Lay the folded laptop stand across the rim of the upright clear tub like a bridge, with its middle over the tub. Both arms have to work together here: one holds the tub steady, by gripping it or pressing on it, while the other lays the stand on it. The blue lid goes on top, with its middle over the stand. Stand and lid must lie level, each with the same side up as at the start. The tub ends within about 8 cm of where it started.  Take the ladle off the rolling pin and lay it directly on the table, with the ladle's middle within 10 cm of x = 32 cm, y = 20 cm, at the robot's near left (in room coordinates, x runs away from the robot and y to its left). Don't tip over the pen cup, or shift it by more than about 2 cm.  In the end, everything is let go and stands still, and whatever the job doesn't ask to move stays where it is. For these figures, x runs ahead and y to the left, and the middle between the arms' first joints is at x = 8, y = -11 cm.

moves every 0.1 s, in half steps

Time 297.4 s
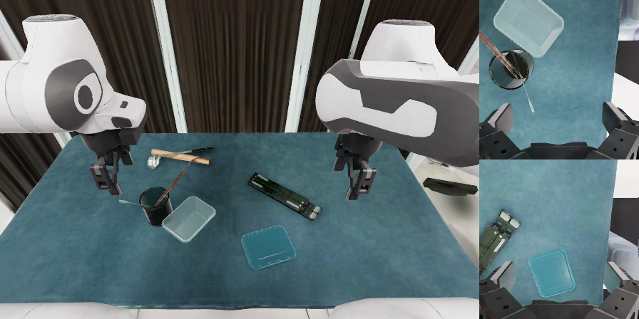C545 R559618351497600495502495400085e560529236 L434615352500600500503500400085e435530234

R497510508500504502500 L499510510502504498460
R494520517501508506500 L498518520503508496460
R486542538501516510500 L495538543509516491460
R480564553502524516500 L493558559512522486460
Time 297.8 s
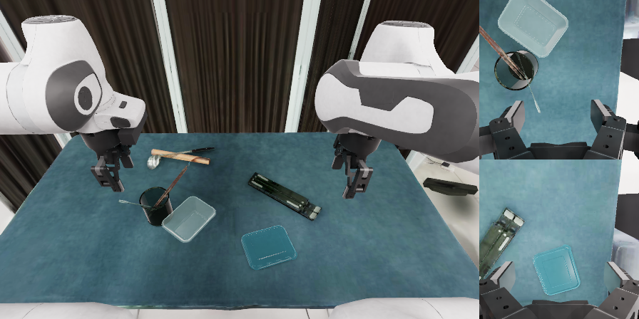C545 R557619353495600497499497400085e560528239 L433616355501600503499503400059e435529236

R473594574500534520500 L495588577514532480466
R468616586501542526500 L500608585515540474475
R465632599503548528500 L505620576515546472484
R464640607504550530500 L508622566515548472493
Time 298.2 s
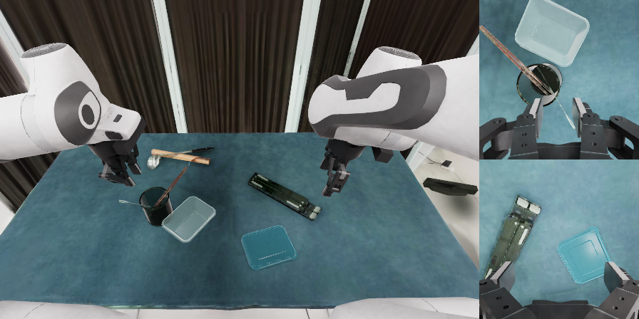C545 R553633366482598503480500402085e560524254 L433629366514598510481513403030e430525248

R461644611505552528500 L516624532515550472500
R461644613505552528500 L523624507515552470500
R463638611507548525500 L530620468515552470500
R467632613511544521500 L535616441515550470500
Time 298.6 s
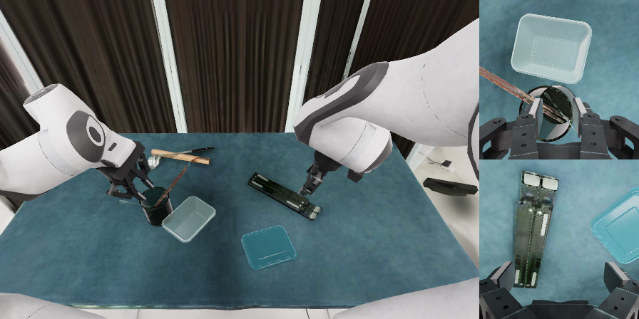C545 R546652380469594515455499411085e560522278 L436646366533594510460524412030e425523262

R474622604510538517500 L538604429513544474500
R479614595510532513500 L537594425512540478500
R486608572507522507500 L537584441508530485500
R491602556506514503500 L535580460507522491500
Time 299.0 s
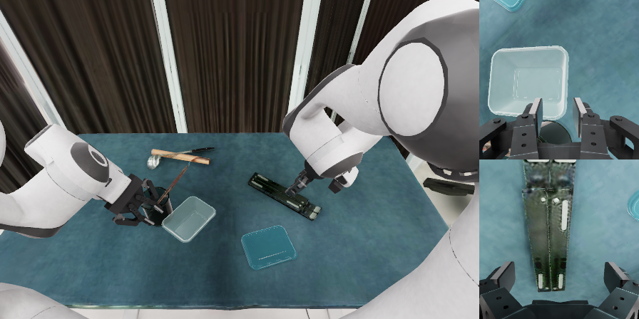C545 R542666391464590525440499420085e556527299 L442659356547588507448534422030e423523268

R496586537504508502500 L528570479506514497500
R499570526 L519560492502508502500
R502546518 L508544497500504504500
R504528516 L498528500
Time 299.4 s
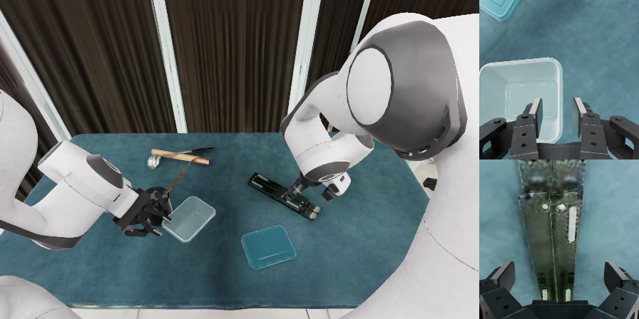C545 R541675394464590527438499421085e554532309 L446666353549587505445535424030e425523276

R505514511 L493516505
R505508509 L493508507
R505508507 L495506507
R505508505 L495506505
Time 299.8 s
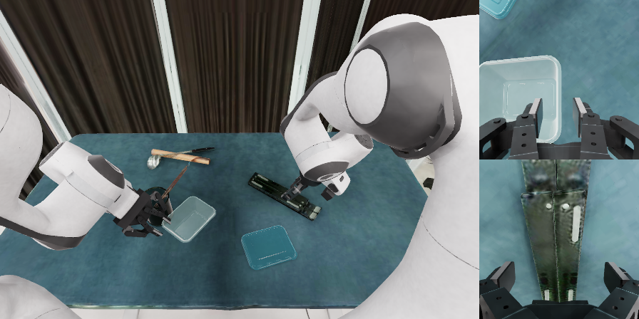C545 R542676394464589527438499421085e554532310 L446667354548587505445535424030e426523277

R504508503 L496508502
R502508504 L498506502
R502506502 L498504502
hold
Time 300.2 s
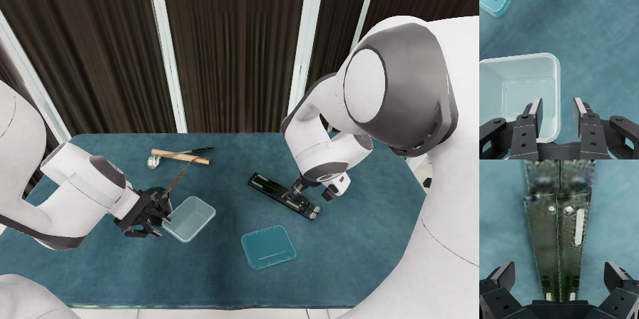C545 R542677395465590527438500421085e554533311 L445668354547588506445535424030e426523278

hold
hold
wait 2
R500508498 L508510499
R500520498 L512522499
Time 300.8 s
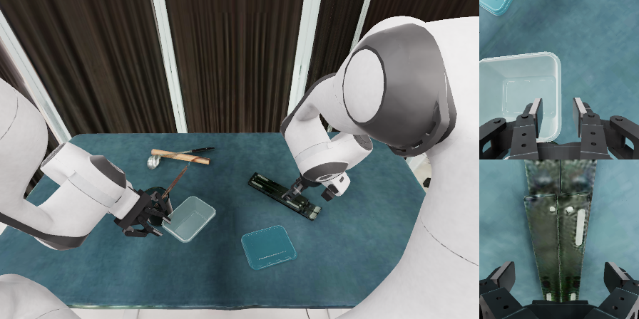C545 R542677395465589528438500421085e554533312 L446668354548588506445535424030e427523279

R502534500 L518536498
R502544500 L520546500
R502548502 L518550502
R502546504 L517548504
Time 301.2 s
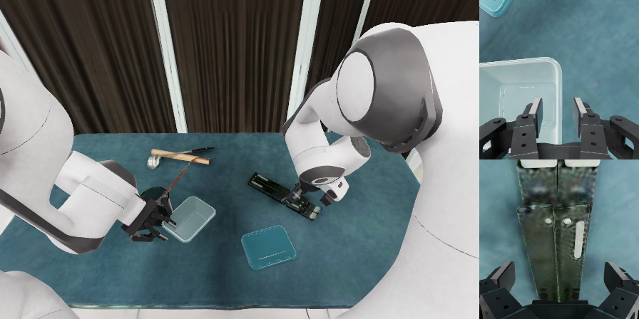C545 R542682394465589528438500421085e553535315 L449673354549587507446536424030e432524286

R503540506 L515542504
R501532506 L515536504
R501520506 L513524505
R501512506 L510514503
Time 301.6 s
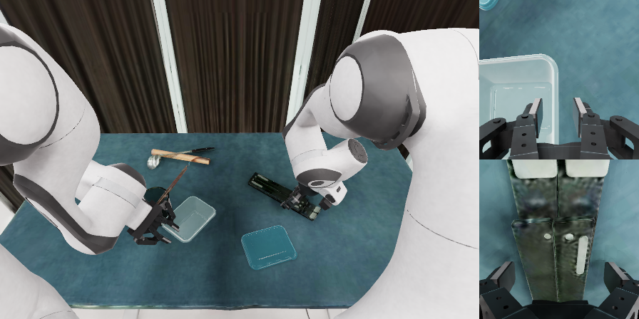C545 R542687394465590527438500421085e553538319 L450678354547588507445535424030e437525292

R501504506 L508506503
R500500504 L510502501
L510500501
L510500499
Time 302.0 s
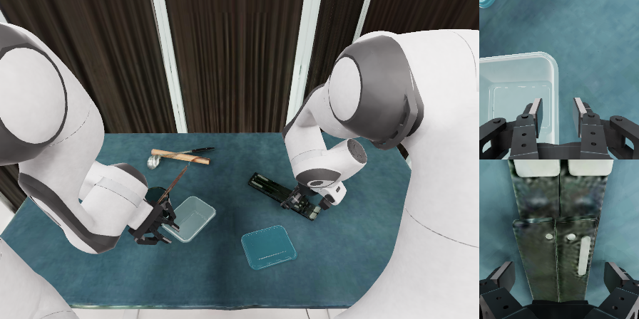C545 R542687395465590527438500421085e553538319 L450678355546588506444535424030e438525293

R502500502500498498460 L510500499500502498470
R502502502500498500460 L506502499500502498470
R502502500500498500460 L502500500500500498473
R500500500500498500460 L500500500500500498482
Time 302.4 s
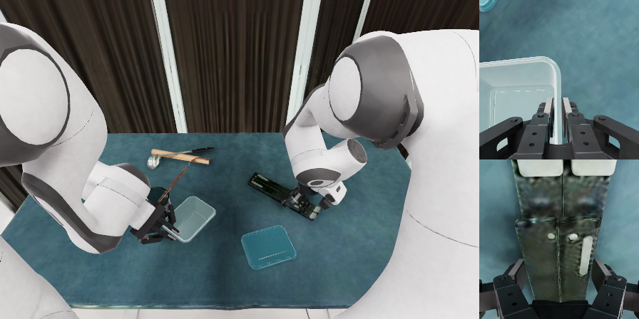C545 R543687395465590528439500421061e553538320 L451678354547588506444535425006e438526293

R500502500500500500460 L498500500500500498491
R498502498498500500460
R498494498498500500460 L502492500500498500500
R498484498498500500460 L506482499500494500500
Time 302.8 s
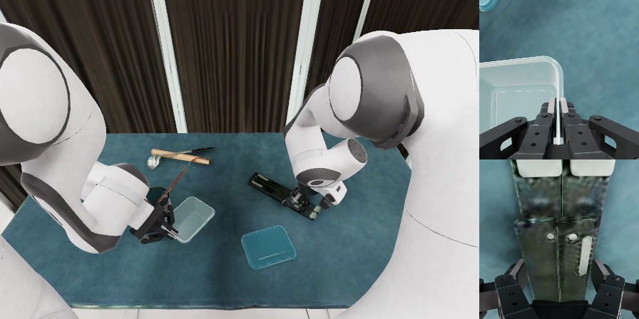C545 R543687395465590528439500421060e553538319 L451678355547588506444535425003e438526293

R498468498 L524482499500480500497
R498450498 L542482499500466500497
R500434496 L558484497500454502497
R499420494 L568488492500448502497
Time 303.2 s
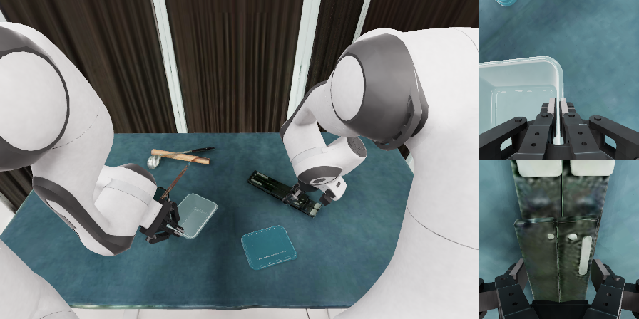C545 R542684397466590526440500420060e553537318 L457678356547587514457536417003e440525292

R499414488 L571490487498444504497
R498412484 L571490486498442504497
R498418480 L567488484498442504497
R495424476 L565488488498442502497
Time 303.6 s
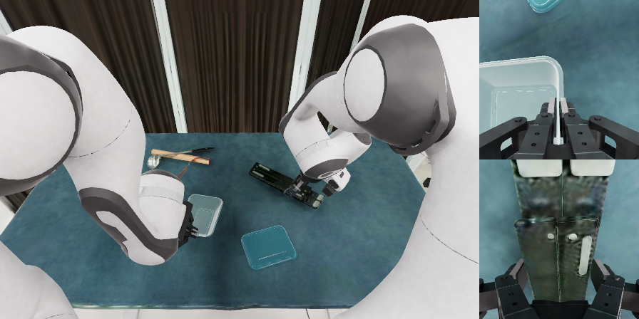C545 R544675398467590528439502421060e554533311 L468678355541587526484536408003e445525291

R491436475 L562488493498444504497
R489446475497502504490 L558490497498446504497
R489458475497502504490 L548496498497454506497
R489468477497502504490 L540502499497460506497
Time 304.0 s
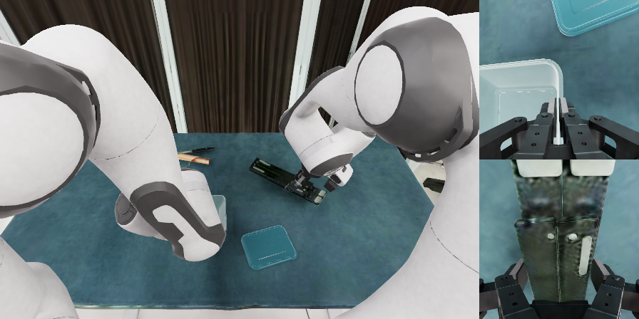C545 R544670398467590528439503421060e555530307 L478676355534586537510536407003e449526290

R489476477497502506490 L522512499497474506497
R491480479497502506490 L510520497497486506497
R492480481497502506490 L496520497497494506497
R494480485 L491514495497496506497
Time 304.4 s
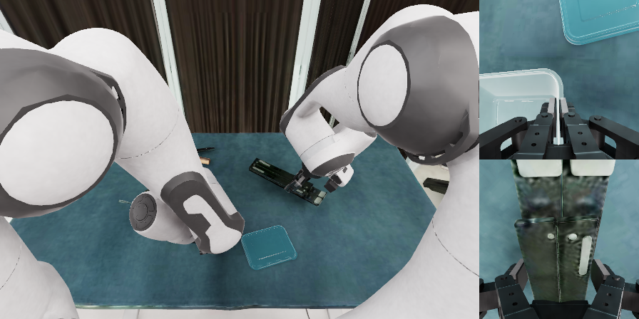C545 R543669396466590527439501421060e555530305 L481678356530587539517536408003e453527292

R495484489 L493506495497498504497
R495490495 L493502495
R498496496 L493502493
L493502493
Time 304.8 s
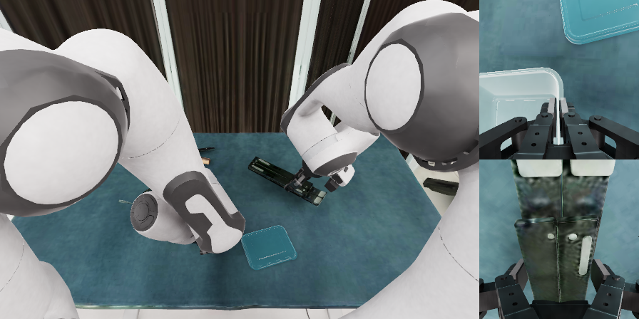C545 R542667394465590527438500421060e555528302 L481678356530587540517536408003e453527293

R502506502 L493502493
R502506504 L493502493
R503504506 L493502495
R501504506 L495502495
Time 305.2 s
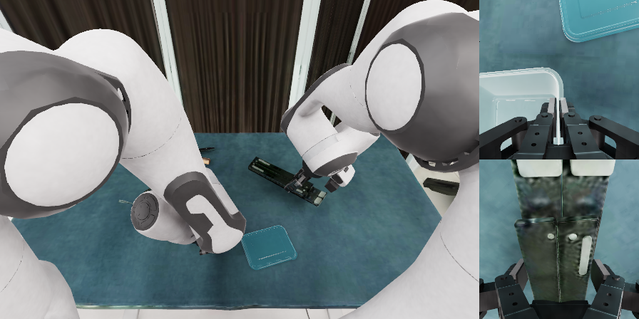C545 R542667394465590527438500421060e555528302 L480678355528588539517535408003e454527292

R501504506 L496502497
R500504504 L498502496
R500504504 L498502496
R500504504 L498502498
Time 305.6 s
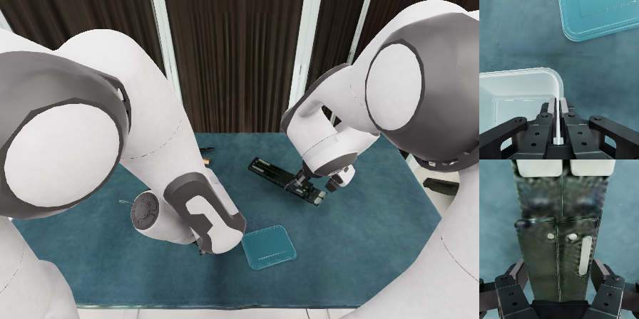C545 R542667394465590527438500421060e555528302 L480678355528588539517535408003e454527292

R501504506 L498502498
R501504506 L498502498
R501502506 L498502498
R500502504 L500502498
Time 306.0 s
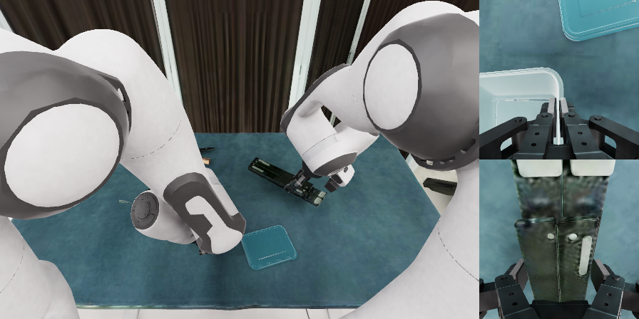C545 R542667395465590527438499421060e555528303 L480678355528588538517535408003e454527292

L500502498
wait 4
R492496499502492500490
R483494496502486500490
R463490490500470500490
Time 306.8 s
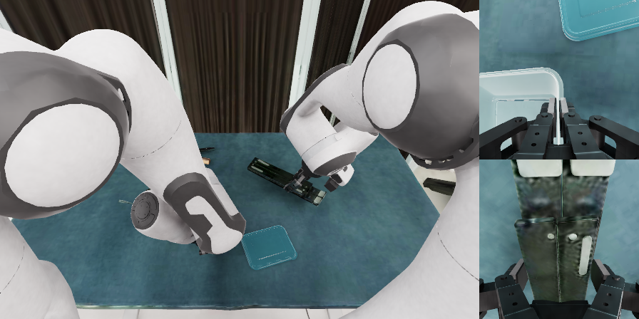C545 R542667395464590526441500419060e555529303 L480678355528588538517535408003e454527292

R444488487500458500490
R421486481500446500490
R407486477502438500490
R396490472502432502490
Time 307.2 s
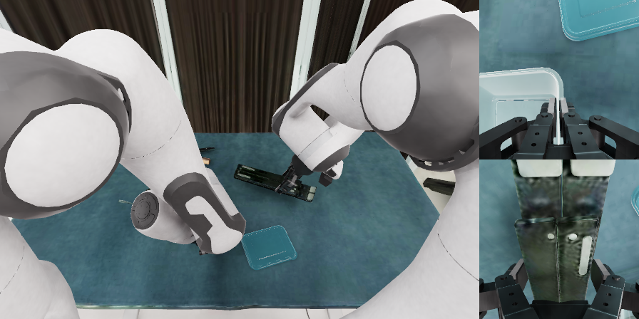C545 R531666393459590515463499407060e554529303 L480678355528588538517535408003e454528292

R392494469502430502490
R389504467502428502490
R389512467502428500490
R385520465500428500490
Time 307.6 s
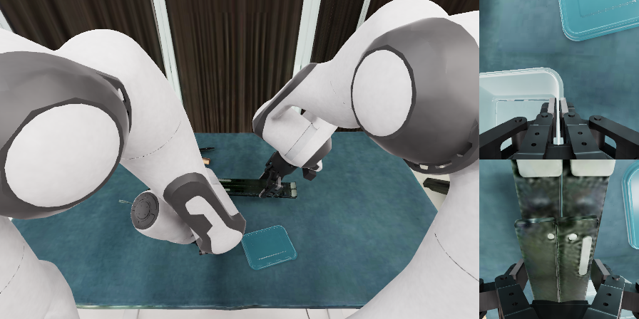C545 R515666388456590501498500400060e551529304 L480678355528588538517535408003e454528292

R379524464500428500490
R376520460500434500490
R374514457500440500490
R382502454500454500490
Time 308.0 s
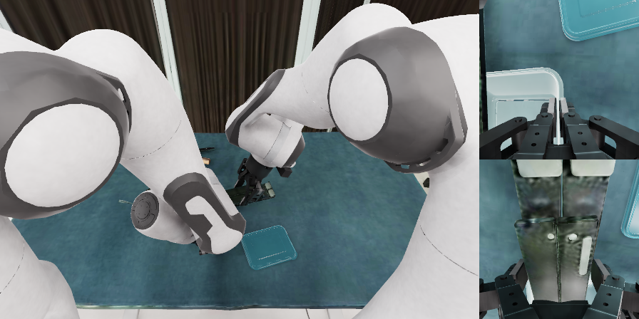C545 R497668382458590487529500404060e547532307 L480678355528588538517535408003e454528292

R389492451500466502490
R410494456500478502490
R429500460500484500490
R457518475500490500490
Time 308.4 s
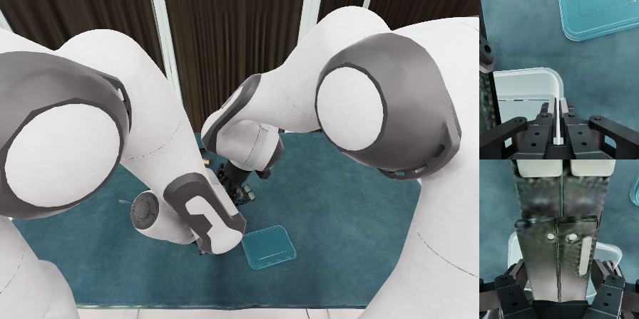C545 R484668376459590482541500409060e543532307 L480678355528588538517535408003e454528292

R476534487
R490540497
R494540503
R493536505
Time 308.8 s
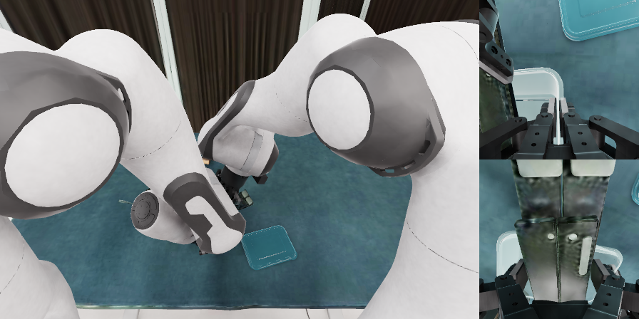C545 R483672374460590480542499409060e542534310 L480678355528588538517535408003e454528292

R491530505
R488520503
R486512504
R488506503
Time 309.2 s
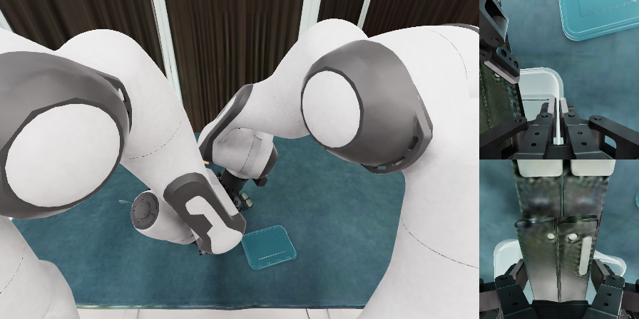C545 R483675374461590480542498409060e541535311 L480678355528588538517535408003e454528292

R488506503
R490506501
R490506501
R492506501
R496504500
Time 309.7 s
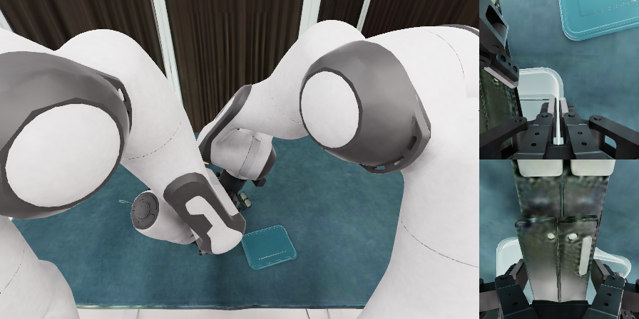C545 R482675375460590481542500409060e541536312 L480678355528588538517535408003e454528292

hold
hold
hold
hold
hold
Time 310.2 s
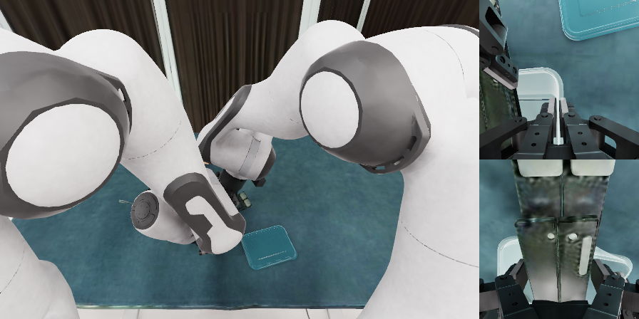C545 R481675375460590482542500409060e541536312 L480678355528588538517535408003e454528292

R500502498500500500516
R500500498500500500516
R500500498500500500516
R502498498498500500510
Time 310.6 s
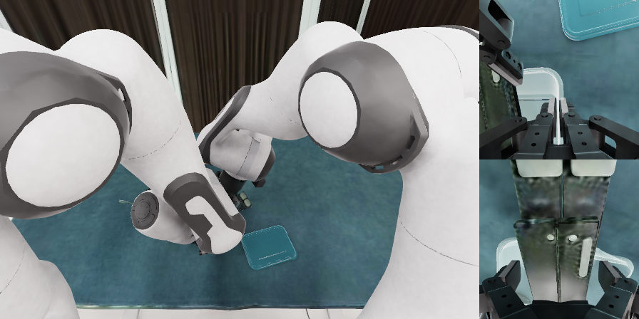C545 R481676375460590482542501409075e541536312 L480678355528588538517535408003e454528292

R502478498 L500500498500500500521
R502460500 L500500498500500500521e511500491
R502428500 L500498498500500500518e513500488
R506400497498500498500 L508492503502502498510
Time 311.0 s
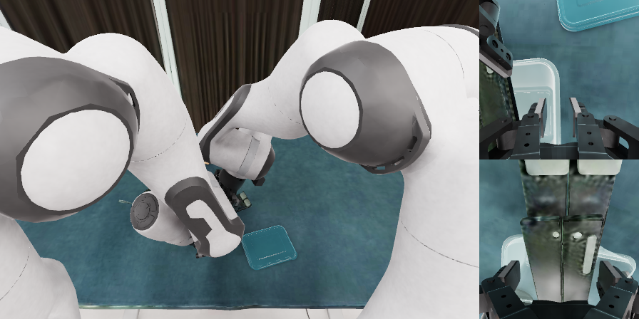C545 R480673376459590483542502409076e541535311 L478680354526589537517534407023e455528292

R517392490500492496500 L510472499
R533394486501486494500 L503456494503502496500
R556418479505476491500 L492428483503502496500
R575442471507468489500 L489400473505502493500
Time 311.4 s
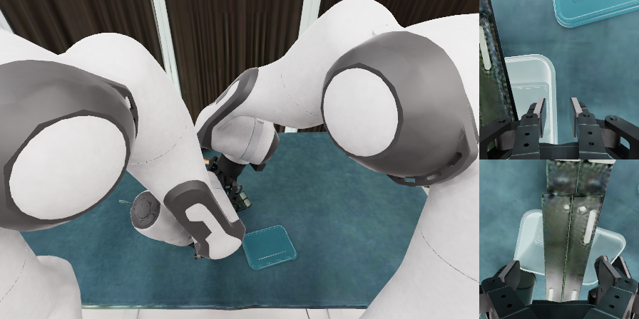C545 R482661377461591483549505413076e544530304 L476678352523590536516533407024e454527290

R596462462511456489474 L501398474505512491500
R610474457515444490474 L515406476507520489500
R615486452519438492478 L536434484505536489500
R617494448521434491487 L551462486503548492500
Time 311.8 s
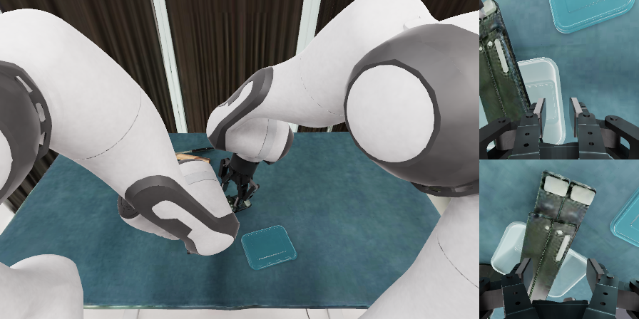C545 R494660374469593483570511430051e548528299 L476668351526590535505535406024e443524284

R614508444523432493500 L567486486500560496526
R610520443526432495500 L577502483498568498526
R608530443528432499500 L582510478496574498522
R608536443526432501500 L578514477496576500514
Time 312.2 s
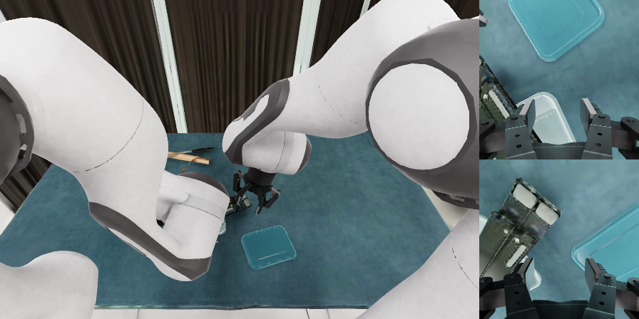C545 R507665368474596485590518460049e550526294 L485668351534591525471535411047e442523284

R608536443527434505500 L570518476496576502506e524502499
R606534445525434509500 L566520476498576502500
R599528450524438511500 L564522480500576504500
R593522455522442512500 L563524484502576504500
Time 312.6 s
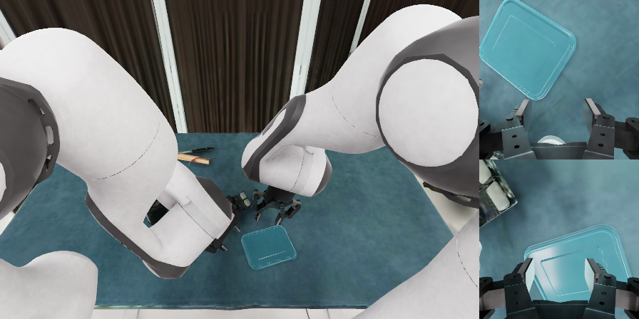C545 R521672362475596489597525494049e552525293 L494671346537592510439532428050e447524284

R582514460520450512500 L562520495504574503500
R572510465516454512500 L559518501504570502500
R559502469513464510500 L551514504504558502500
R547498474509470511500 L545510505504548500500
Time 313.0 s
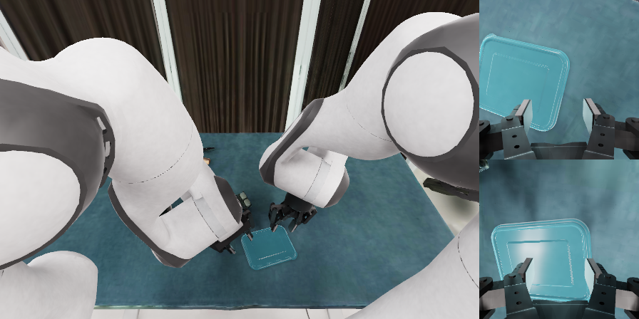C545 R531676358472595490594530518049e554525294 L501675345535594500418531452050e455526285

R536496478507476509500 L537506506504538498500
R530494480507480507500 L533502504503532496500
R520492483503488506500 L525498505503524496500
R512490486500494504500 L521494506501516494500
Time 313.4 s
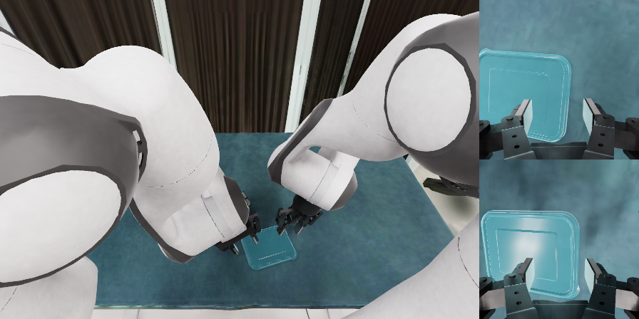C545 R534677357471595490591531528049e555525294 L504677345533594497412530463050e460527285

R507488487 L517490506501510494500
R505488489 L515488506499508492500
R505488489 L515488504499506492500
R505488489 L515488504499506492500
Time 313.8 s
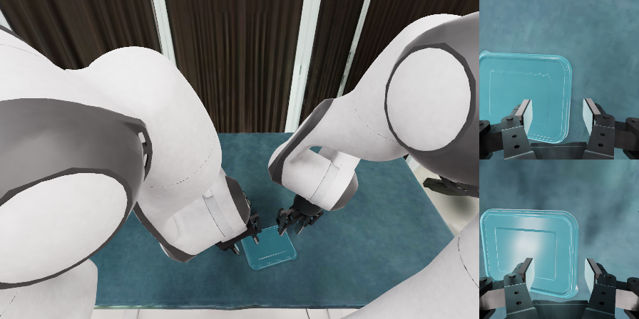C545 R535677356471595490591531529049e555525294 L504677345533594496411530466050e460528285

R503488490 L513488505499504492500
R501488490 L508490503499502494500
R499490492 L506492501
R499492494 L504494498
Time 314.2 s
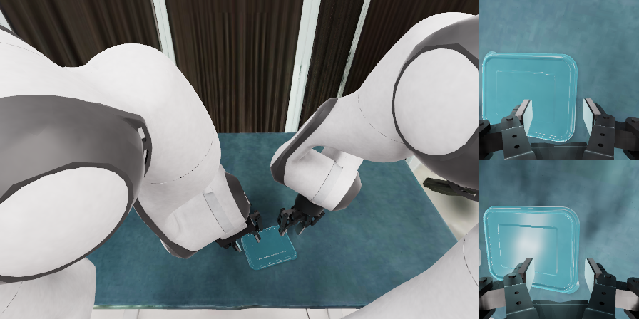C545 R535676355469595490590532528049e556525292 L505676346535594495411532467050e460528285

R500496498 L503494496
R502500500 L502496496
L500496496
R502504500 L500498496
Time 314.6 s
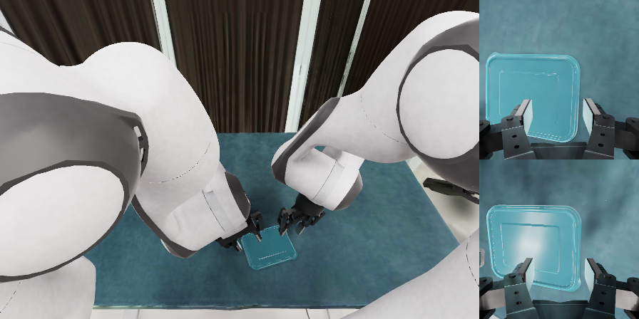C545 R535675355469594490590533528049e556524291 L506675346536593495411532467050e460527285

R502504500 L498500496
R502504500 L496500497
R500504502 L496502497
R500504502
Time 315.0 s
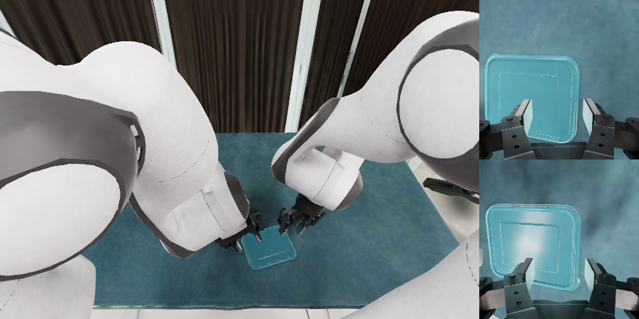C545 R535675355469595490590533529049e556524291 L506675345536593495411532467050e459527285

R500504502
R500504502
R500504502
hold
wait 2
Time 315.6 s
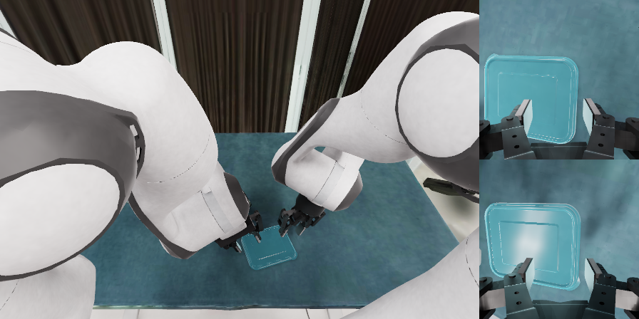C545 R535675355469595489590533529049e556524291 L506676345536593495411532467050e459527285

R498500504
R498500504
R498500504
hold
hold
